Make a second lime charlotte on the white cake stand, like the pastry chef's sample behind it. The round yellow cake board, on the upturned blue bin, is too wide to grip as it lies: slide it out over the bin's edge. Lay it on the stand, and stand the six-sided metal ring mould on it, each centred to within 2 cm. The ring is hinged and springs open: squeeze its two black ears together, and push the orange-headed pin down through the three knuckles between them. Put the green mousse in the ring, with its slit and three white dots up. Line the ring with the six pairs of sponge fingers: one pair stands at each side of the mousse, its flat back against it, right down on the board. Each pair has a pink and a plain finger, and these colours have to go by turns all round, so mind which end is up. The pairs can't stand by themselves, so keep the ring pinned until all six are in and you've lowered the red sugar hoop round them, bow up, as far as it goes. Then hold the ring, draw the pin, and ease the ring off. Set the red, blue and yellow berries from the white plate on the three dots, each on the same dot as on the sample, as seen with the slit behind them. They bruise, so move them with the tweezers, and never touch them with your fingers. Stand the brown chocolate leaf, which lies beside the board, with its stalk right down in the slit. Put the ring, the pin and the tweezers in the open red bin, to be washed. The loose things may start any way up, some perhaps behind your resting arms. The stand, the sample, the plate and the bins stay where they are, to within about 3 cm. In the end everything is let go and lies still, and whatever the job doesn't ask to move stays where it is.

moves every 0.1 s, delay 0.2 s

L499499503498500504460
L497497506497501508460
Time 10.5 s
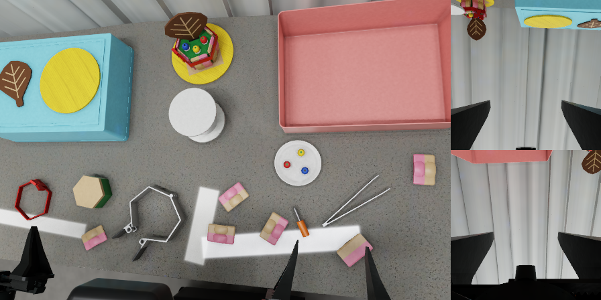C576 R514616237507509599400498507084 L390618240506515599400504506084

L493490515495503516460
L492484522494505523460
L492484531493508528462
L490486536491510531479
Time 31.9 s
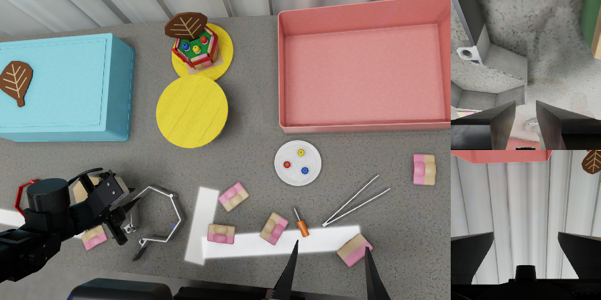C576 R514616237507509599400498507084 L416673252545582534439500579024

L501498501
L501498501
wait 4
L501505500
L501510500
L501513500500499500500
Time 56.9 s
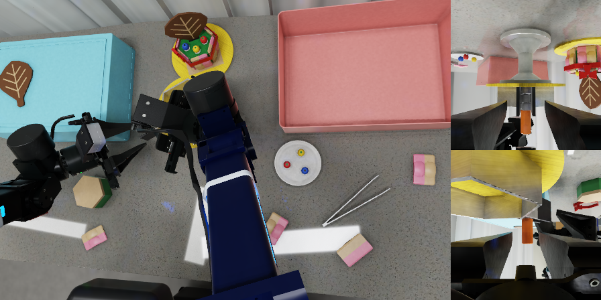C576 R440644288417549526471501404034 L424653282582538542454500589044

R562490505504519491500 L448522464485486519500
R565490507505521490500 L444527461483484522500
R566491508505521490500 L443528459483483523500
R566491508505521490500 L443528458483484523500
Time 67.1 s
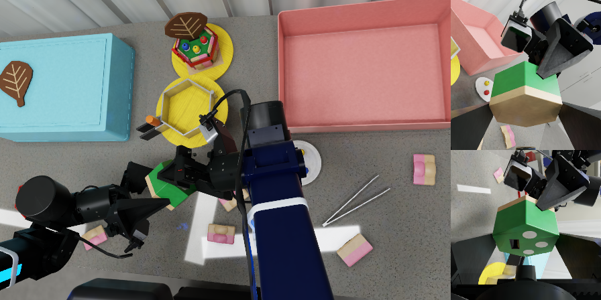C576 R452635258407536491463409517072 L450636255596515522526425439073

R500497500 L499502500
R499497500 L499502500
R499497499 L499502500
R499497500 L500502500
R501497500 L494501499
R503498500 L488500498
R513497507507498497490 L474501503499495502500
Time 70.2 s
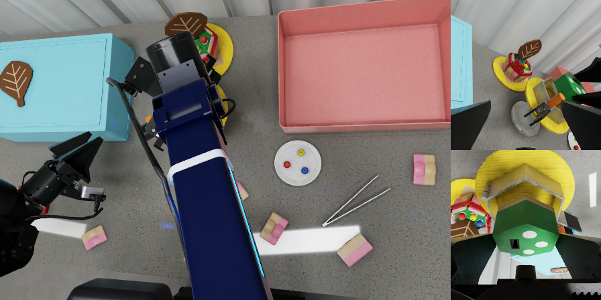C576 R451643296456585529445500416072 L409641281555530578573437473083

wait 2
R499503500
R499507501
R500512501
R501516499
R500516499
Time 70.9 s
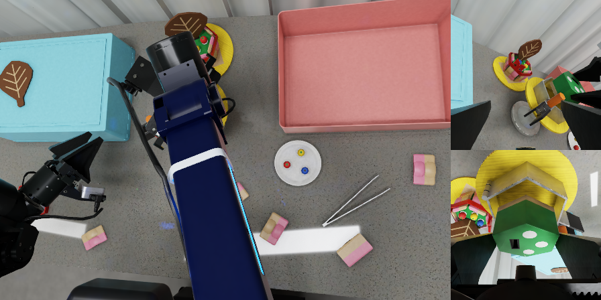C576 R450645296456585529445500417072 L409641281555530578573437473083

R500513499
R500510499
R500506500
R500506500
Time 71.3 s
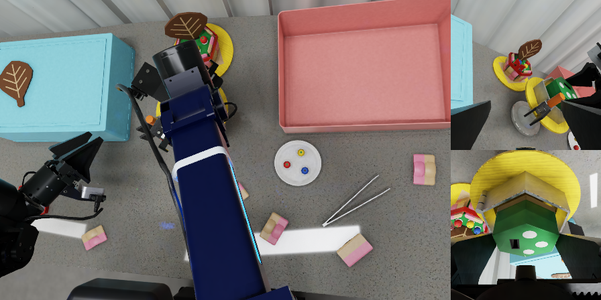C576 R450649296456585529445500416072 L409641281555530578573437473083

R501508499
R501509499
R501510499
R501507499
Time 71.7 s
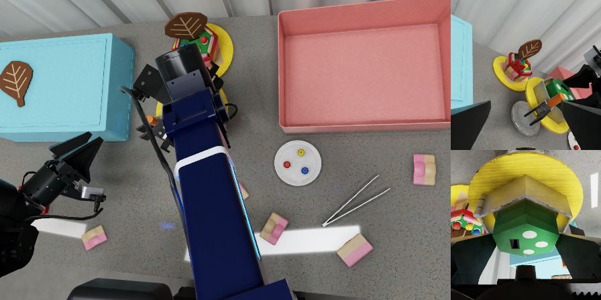C576 R450652296456585529445500416072 L409641281555530578573437473083

R500503499
hold
hold
hold
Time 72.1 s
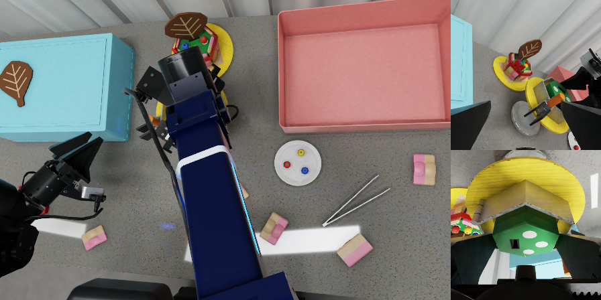C576 R450653296456585529445500416072 L409641281555530578573437473083

hold
R500501499500500501514
R500501499500500501513
R500501499500500500511
R502501498
R502502498
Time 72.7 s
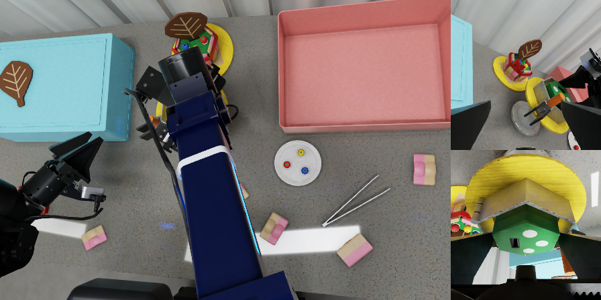C576 R450653296455584530445501416082 L409641281555530578573437473083

R502502498
R502496498
R502491498
R512481491495506499500
R522473484491512499500
R540479471484523498500
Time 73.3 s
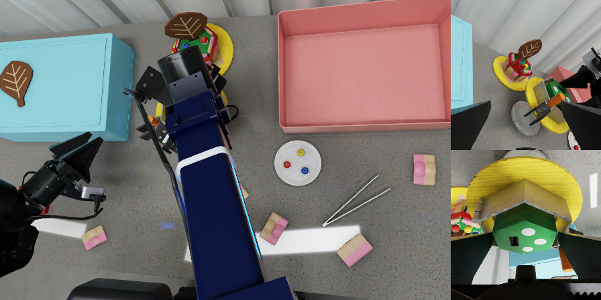C576 R451650295457586528444499417083 L409641281555530578573437473083

R553492460478530497500
R560502454475535497500
R561504454475536497500
R559507454476536497500
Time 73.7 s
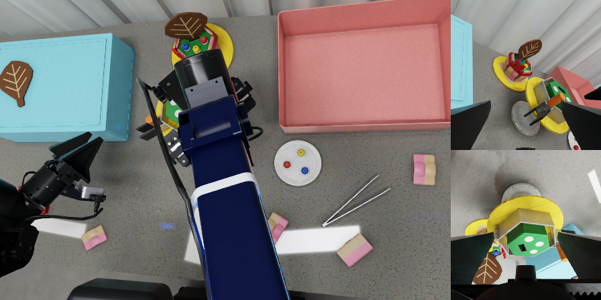C576 R466644283466591522424486437083 L409641281555530578573437473083

R558511454476535498500
R557515454476535498500
R556517455477534498500
R554521455477533498500
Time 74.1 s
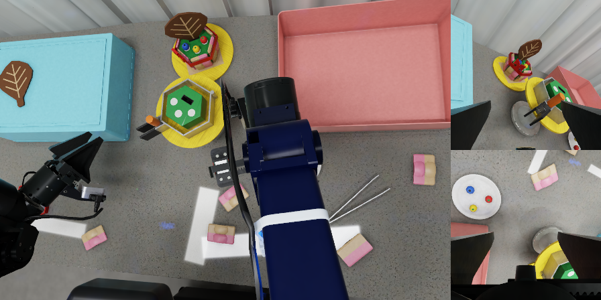C576 R492648264475597503404475490083 L409641281555530578573437473083

R553523455477533499500
R552527456478532499500
R550530456478531499500
R549533457478529499500
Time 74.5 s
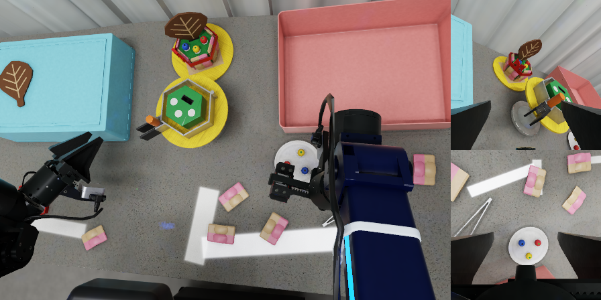C576 R514657247474595486409480537083 L409641281555530578573437473083

R549535458478528500500
R538533465482522500500
R527529472486516500500
R514520485492508499500
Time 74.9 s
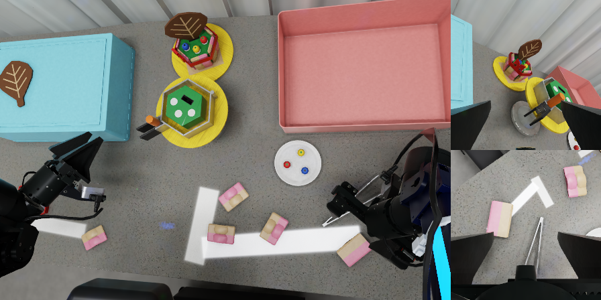C576 R532671232465590473430494571083 L409641281555530578573437473083

R507514491495504499500
R503507496497502499500
R501502496
R500500497
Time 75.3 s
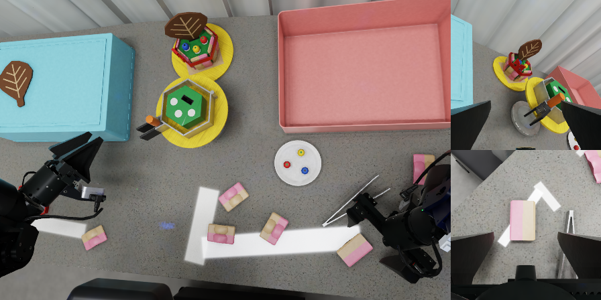C576 R535677229463588471435498576083 L409641281555530578573437473083

R500500496
R500500496
R500499496
R500499496
R499499497
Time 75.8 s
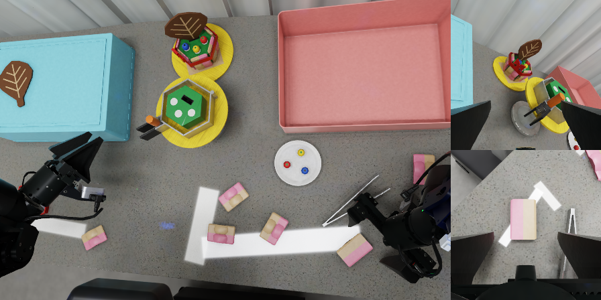C576 R536677229463588471436499577083 L409641281555530578573437473083

hold
hold
hold
R500506499500499501477
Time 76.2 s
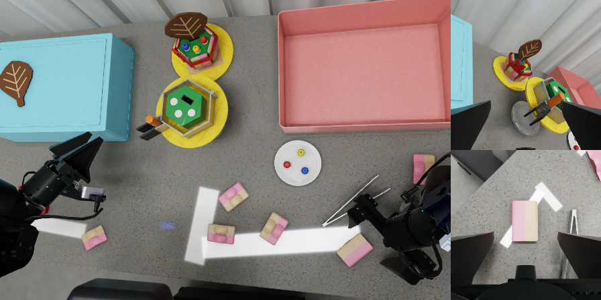C576 R536677228463588470436500577083 L409641281555530578573437473083

R500510499500500501477
R500512500500500500488
R501507502
R501506502
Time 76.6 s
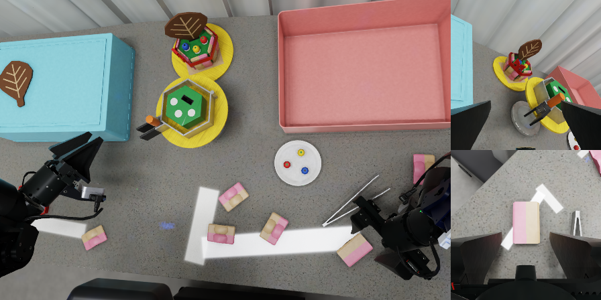C576 R535679227462587468436500577062 L409641281555530578573437473083

R501507502
R501509502
R501509502
R501507502
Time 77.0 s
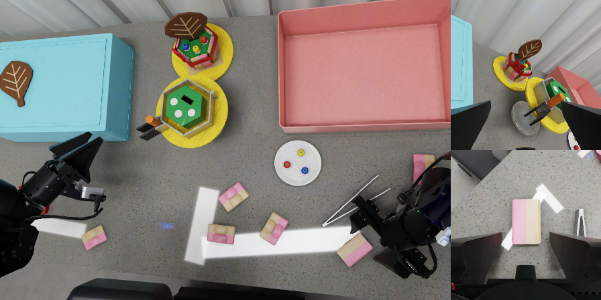C576 R535682227462587468436500577061 L409641281555530578573437473083

R501504502
R501502502
R501501502
R501501501
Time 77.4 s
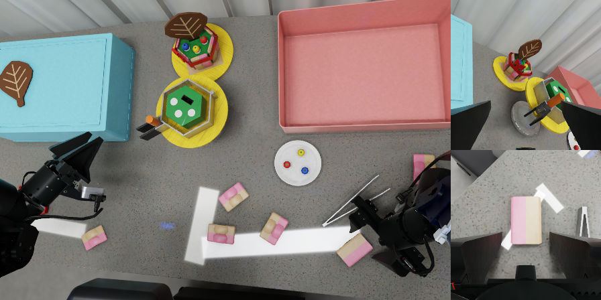C576 R535684228462587468436500577061 L409641281555530578573437473083

hold
hold
hold
hold
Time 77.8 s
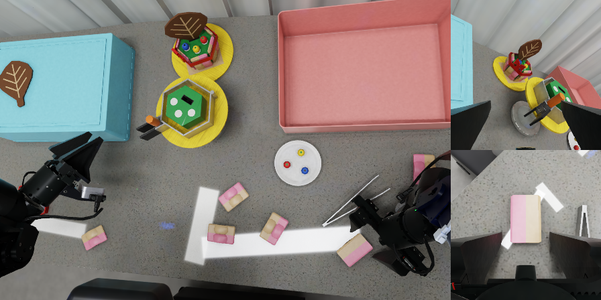C576 R536684228463588469436500577061 L409641281555530578573437473083

R500500500500500500460
R500500500500500500460
R500500500500500500460
R500500500500500500462
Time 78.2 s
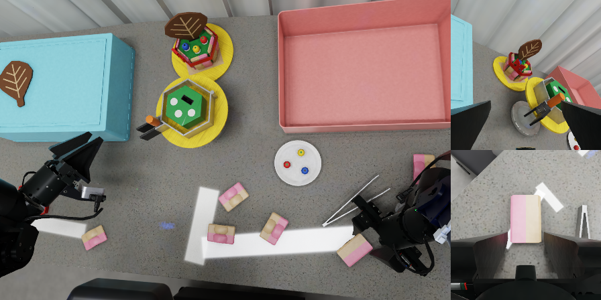C576 R536684228463588469436500577042 L409641281555530578573437473083

R500500500500500500462
R500500500500500500462
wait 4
R500493500 L498503498493496497477
R499485501 L496507495485493493477
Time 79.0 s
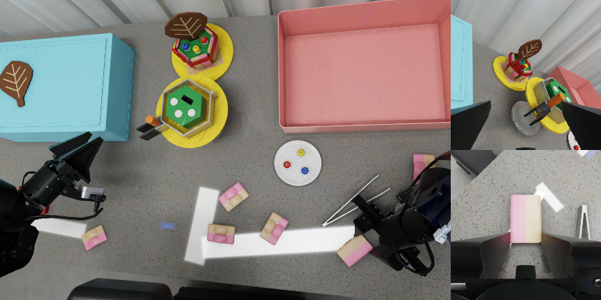C576 R536684228463588469436500577038 L409641281555530578573437473083

R491468506506494503490 L493516487471485487488
R483455512512488505490 L491524479460478483500
R467452524522478509490 L489530472455472483500
R454454532529471511490 L487533468454469485500
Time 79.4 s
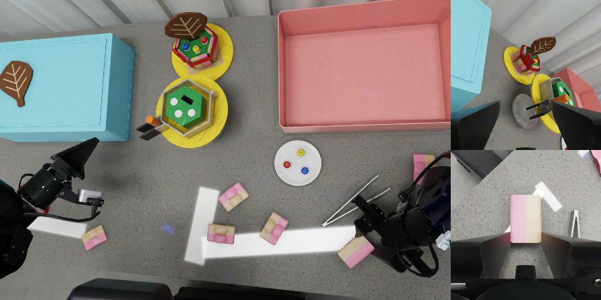C576 R535677229464589471433496574038 L407644278549543576567426499061

R447458539532468513490 L486533463456466489500
R447461543532467513490 L485532459456464492500
R446465544532468512490 L483532455459462496500
R445465545532468512490 L481531452461460500500
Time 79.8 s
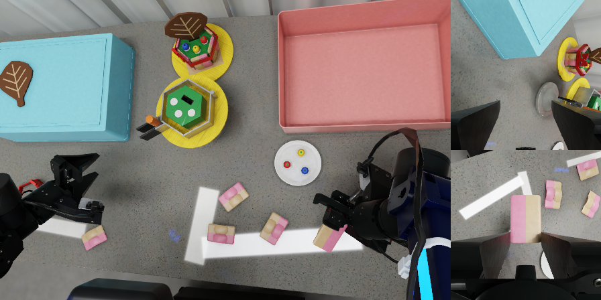C576 R516658243459591491413463532038 L401656264528579555538438569061

R443467546532468512490 L480528449464460506500
R442468546533468512490 L479526448466460510500
R441469545533469512490 L478524447471461515500
R440471545532469512490 L477521448474462519500
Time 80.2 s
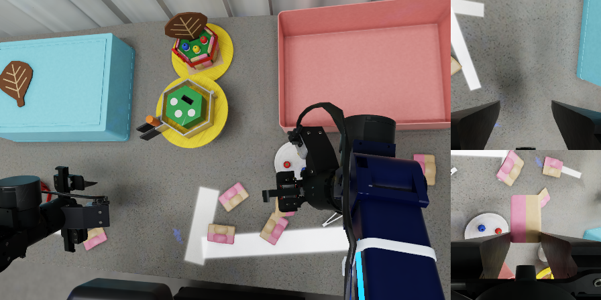C576 R494647259447585505416450478038 L394667246502598521497479598061

R438473545532469513490 L479518456481469520500
R437473544532469513490 L482517464486474520500
R436474543533469514490 L489513478492484513500
R436475542533469514490 L494510488496491507500
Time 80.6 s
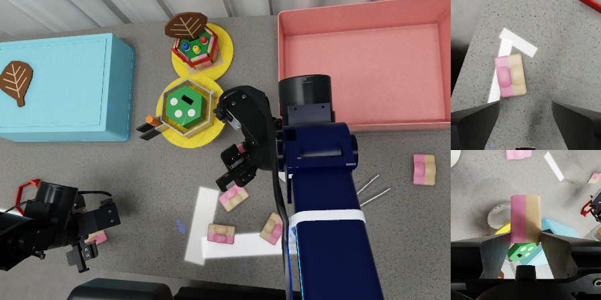C576 R472638275433573512441458431038 L386675230475596490460499592061

R436478541533470515490 L498505496498497503500
R436480540533470515490 L500502499
R450493529525476513490
R466504518518483510490
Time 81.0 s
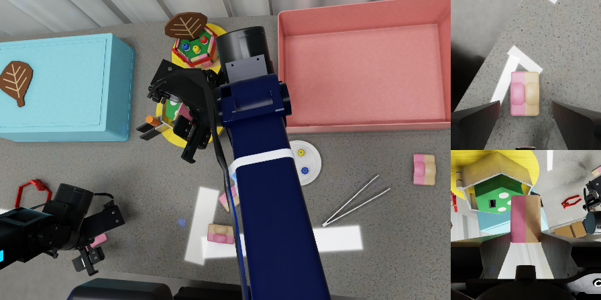C576 R448632292419557510478486403038 L385677227470594485453499588061

R483508509510491507490
R492505505506496505490
R495498502503498504490
R496496501502498503490
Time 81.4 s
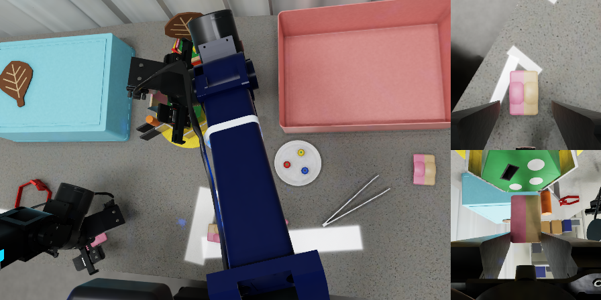C576 R440635296414551506492499400038 L385677227470594485453499588061

R496496500501498503490
R497496500501498503490
R497496500501499503490
R497495500501499503490
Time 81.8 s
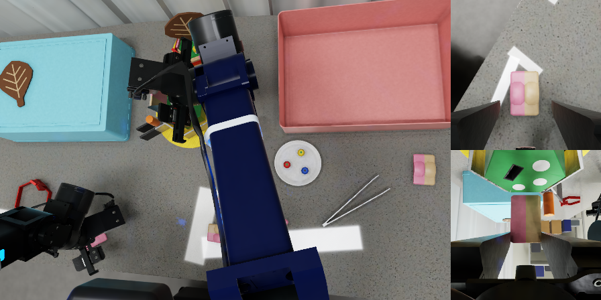C576 R440636296414550506493500400038 L385677227470594485453500588061

R497496500
R498497500
R499498501
hold
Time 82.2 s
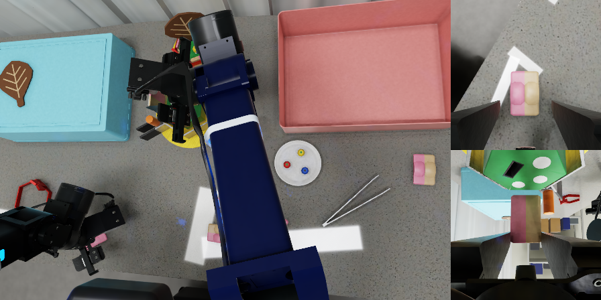C576 R440635296413549506494500400038 L385677227470594485454500589061

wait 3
R500501500
R499503500
R499504500
R500506499
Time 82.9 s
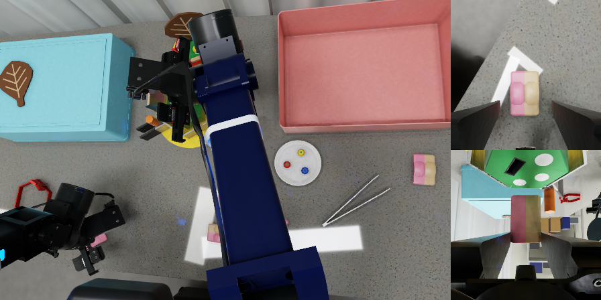C576 R439635297412548506494501400038 L385677227470594485454500589061

R501507499
R501508499
R500508499
R500509499
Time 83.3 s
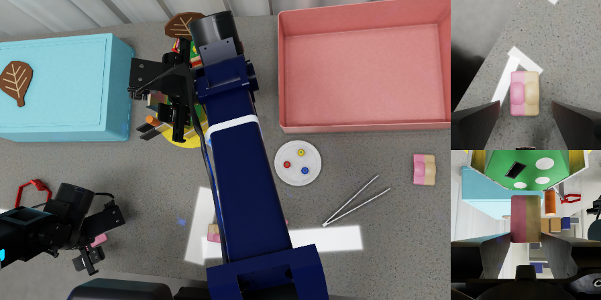C576 R439636296412548506494501400038 L385677227470594485454500589061

R500510500
R500510500
R501511499
R501512499
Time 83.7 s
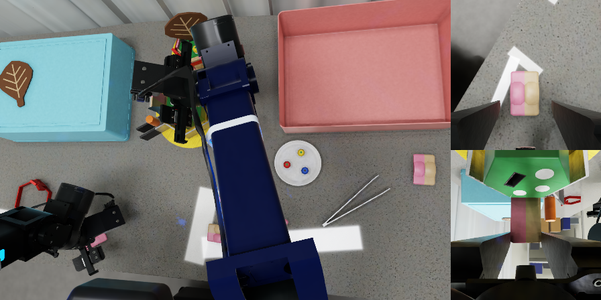C576 R439638296412548506494501400038 L385677227470594485454500589061

R502512500
R503512500
R502508500
R501508500
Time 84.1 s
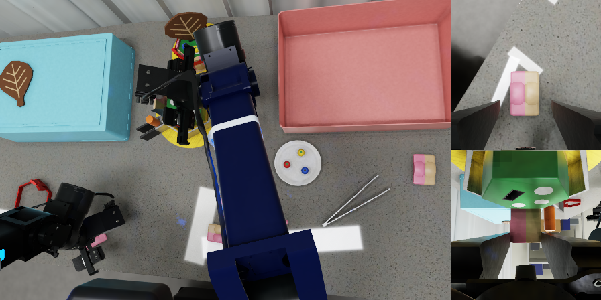C576 R439642296412548506494500400038 L385677227470594485454500589061

R501509499
R501508499
R501508499
R500509499
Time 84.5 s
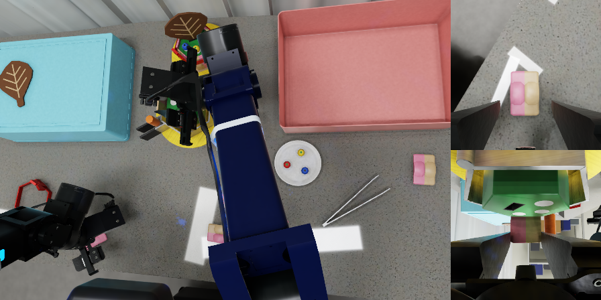C576 R440644296412548506494500400038 L385677227470594485454500589061

R500509499
R500507499
R500504500
R501503500
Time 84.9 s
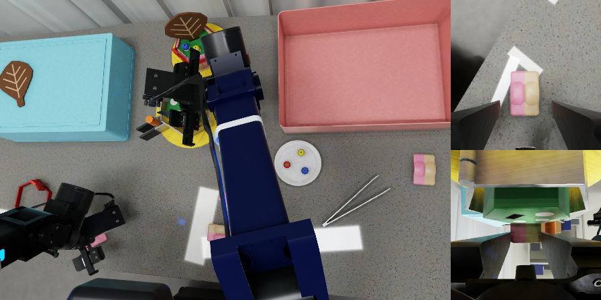C576 R440646296412548506493500400038 L385677227470594485454500589061

R501503500
R500502500
hold
hold
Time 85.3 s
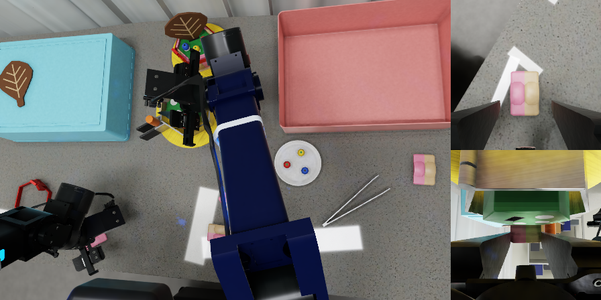C576 R440647296412548506494500400038 L385677227470594485454500589061

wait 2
R501501500499500500514 L500505500
R501501500499500500507 L500509500
L500512501
L500513501
